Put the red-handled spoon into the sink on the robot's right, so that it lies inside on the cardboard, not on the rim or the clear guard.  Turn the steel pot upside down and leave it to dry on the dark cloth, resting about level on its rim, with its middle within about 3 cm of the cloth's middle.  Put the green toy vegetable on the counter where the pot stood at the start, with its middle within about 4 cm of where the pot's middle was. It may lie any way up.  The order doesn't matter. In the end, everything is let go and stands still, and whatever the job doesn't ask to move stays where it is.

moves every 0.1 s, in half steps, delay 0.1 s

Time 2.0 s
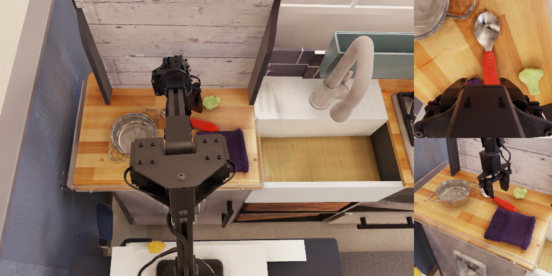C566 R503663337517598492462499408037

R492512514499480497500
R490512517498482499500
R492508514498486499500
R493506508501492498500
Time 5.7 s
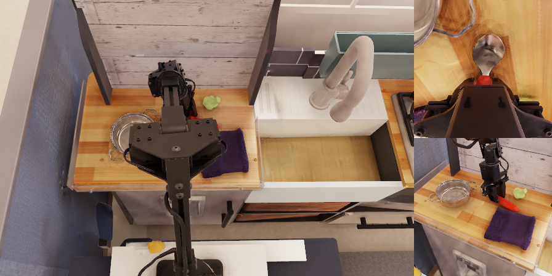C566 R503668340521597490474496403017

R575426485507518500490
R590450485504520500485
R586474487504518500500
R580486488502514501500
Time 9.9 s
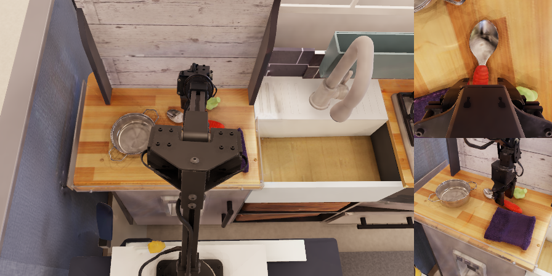C566 R506672341500600497480497402032

R499512497
R500516496
R501514494
R500508496
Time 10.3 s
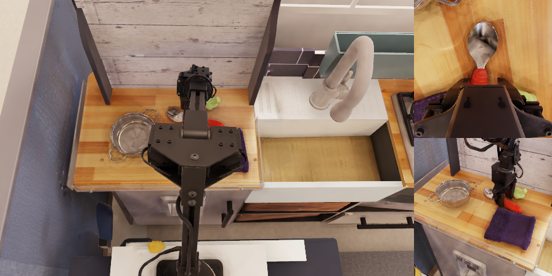C566 R506673342500600499480499402032

R500504496
R501504494
R500504493
R500504496
R502502497
hold
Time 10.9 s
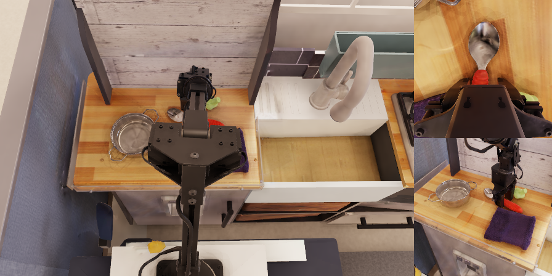C566 R506674341500600498480498402032

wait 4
R500500500500502500468
R499500502500500500468
R500500500500500500481
R500500500500502500481
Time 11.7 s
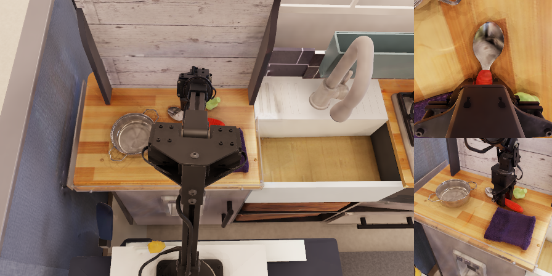C566 R506674341500600498480498402020

R500500500500502500481
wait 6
R501488503
R501476503
R499462506
R500454504
R499462509
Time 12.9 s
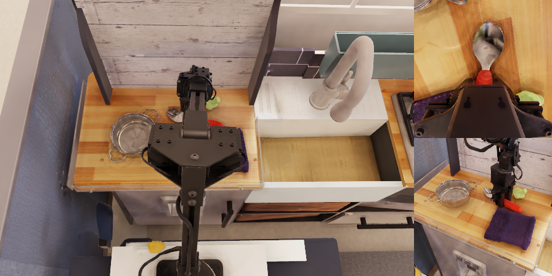C566 R506671340500600495480495402020

R499480509
R500492504
R500492504
R500494504
R500494504
R499494502
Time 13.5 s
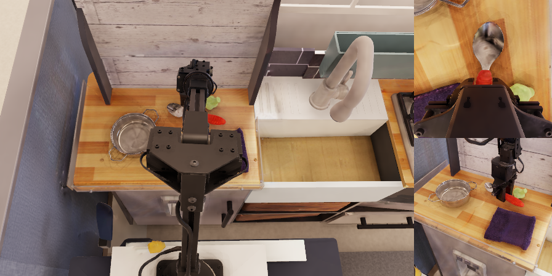C566 R506669341500600497480497402020

hold
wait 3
R512476484500504496490
R524454466502510492490
R552440465504522489490
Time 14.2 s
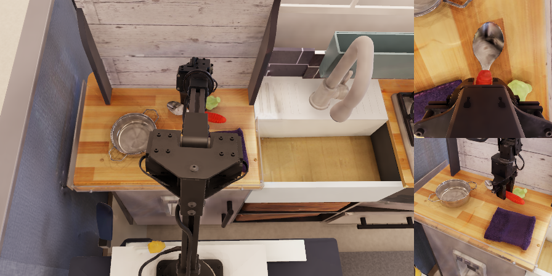C566 R507663339501600499479499402020

R578440469503530486490
R589456486504528489490
R584474498505524491490
R581484503502522492490
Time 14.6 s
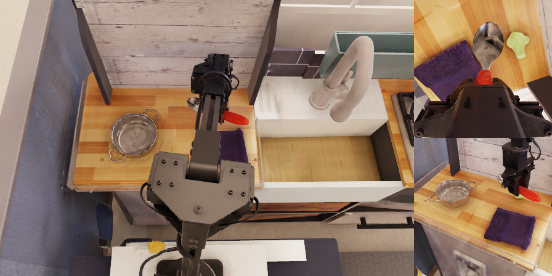C566 R521654335509600500464503407020

R552488502501514494490
R554498499501514494490
R569502496501514491490
R584500495502518489490
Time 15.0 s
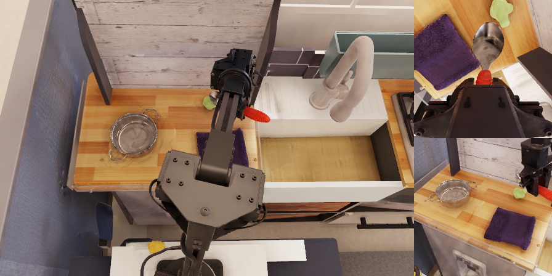C566 R532650337515599502457508410020

R557504493501514494490
R553514489501512494490
R566522485501512491490
R581526480502514489490
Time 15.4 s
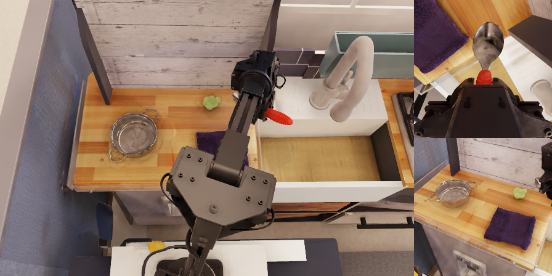C566 R543651335520598502451512414020

R554520482499512495490
R542532478499510497490
R548546472500510496490
R558554464499512495490
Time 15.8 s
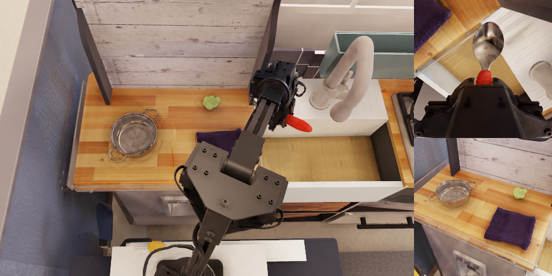C566 R553655333525597503447517417020

R545566461496512502490
R530576464498512508490
R522580466497512510490
R514552476496508507490
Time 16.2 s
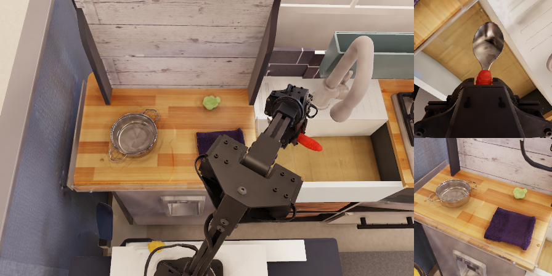C566 R560668328524597501442515420020

R505554482498508511490
R502570485500512516490
R500584479496514519490
R504556481496508511490
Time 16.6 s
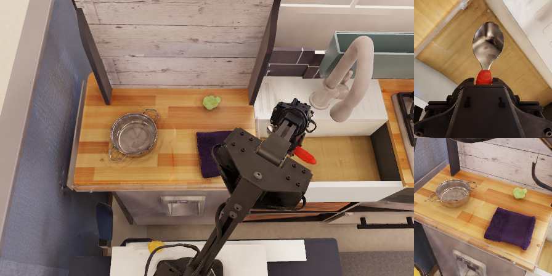C566 R559679325515599499434509425020

R501548491498508511490
R498552496501510514490
R501552498502508513490
R503546495499508509490
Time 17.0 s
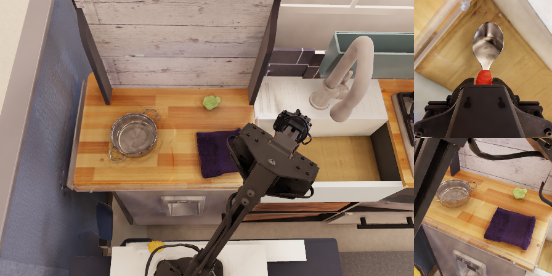C566 R558689325505600497430502429020

R506532494499506506490
R504526498501504505490
R504524498501504505490
R505524496500506504490
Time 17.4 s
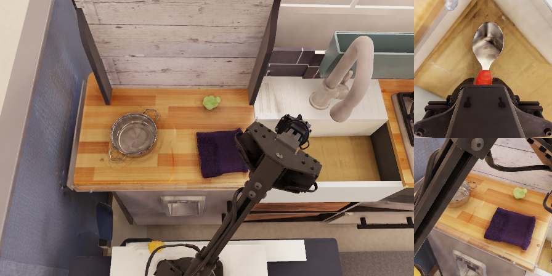C566 R557693325502600498429500430020

R504522498500504504490
R504522498500504504490
R504522498500504504490
R503520495
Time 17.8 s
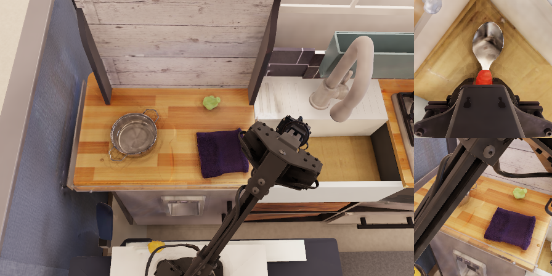C566 R557696326499600498427498431020

R504514493
R504508493
R505506496
R506506497
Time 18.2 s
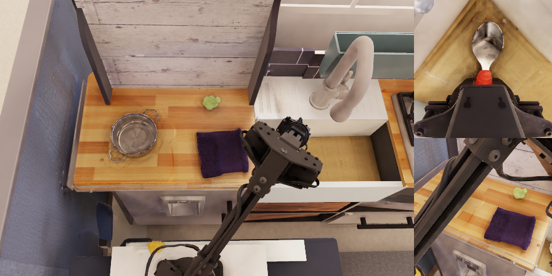C566 R557697326498600497427497432020

R505506496
R505504496
R502502497
hold
hold
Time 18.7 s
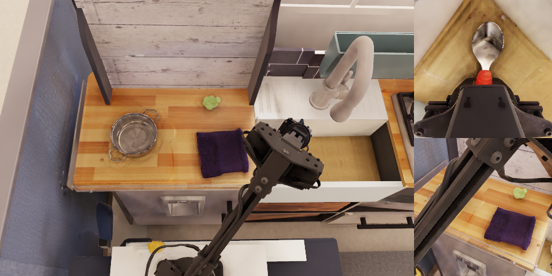C566 R558697325499600498427497432020

hold
R500500500502502501521
R500500500500502500521
R501500498500500500517
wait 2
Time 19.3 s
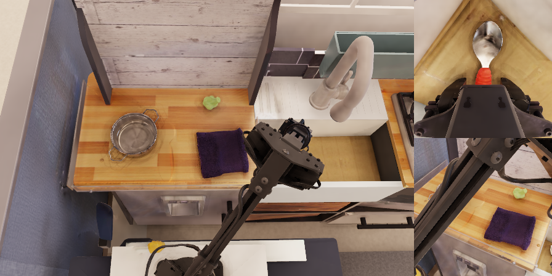C566 R558697326498600498426498432040

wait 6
R500470504
R500438504501500498500
R497408514506504494500
R495386525510508490500
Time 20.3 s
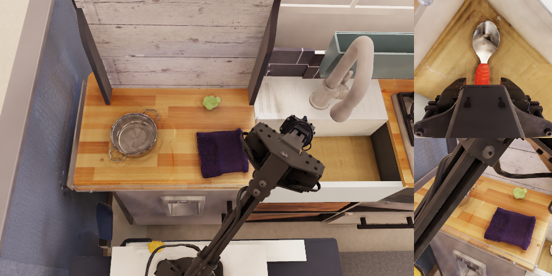C566 R559685327501600501425501434040

R484384528511512488500
R471386534512514486500
R454394536515518486505
R441402535517522487505
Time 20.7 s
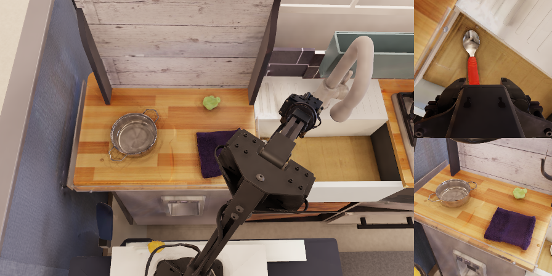C566 R555664333511599510416515447043

R423422530518522489500
R414440525518524489500
R412464516516524493500
R413478510515520497500
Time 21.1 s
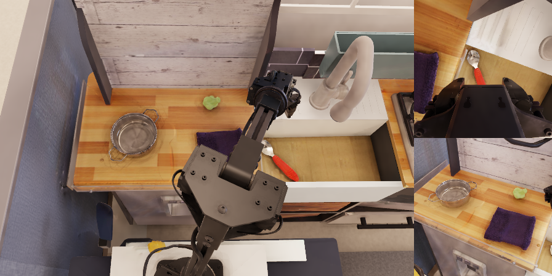C566 R543654336519597516409524467044

R434486506510512499500
R435492502510512499500
R428498498514518499500
R439500497510510499500
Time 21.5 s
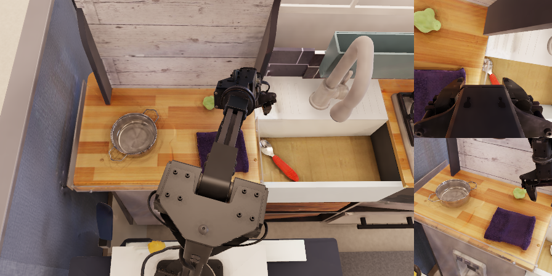C566 R531654336524595521405527483044

R436500495510508499505
R427502490513516501505
R438502492511508502500
R438502492512506500500
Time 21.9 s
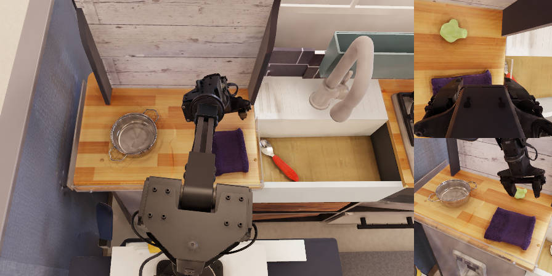C566 R519655335526593525404528494048

R432504486515514502500
R444502489511504502500
R440502488511504502500
R430502485517514503500
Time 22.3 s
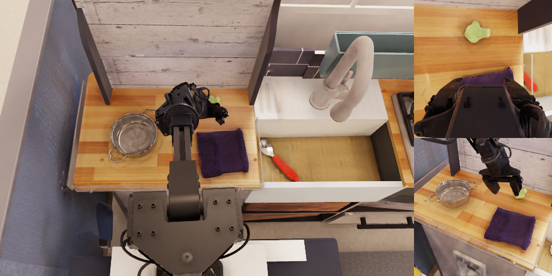C566 R511655333529591530404528508048

R442502488511504502500
R443500486510502503500
R436500484516514504500
R447498488511504502500
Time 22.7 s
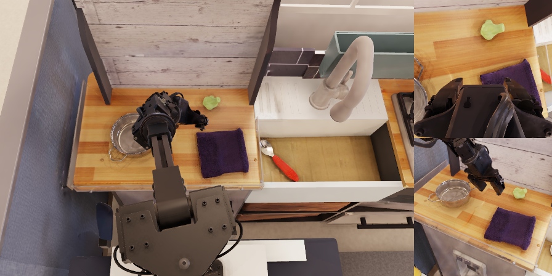C566 R499656331530588537405524521048

R443500486512502503500
R436500479519514504500
R423502474520514502500
R418504474520512502500
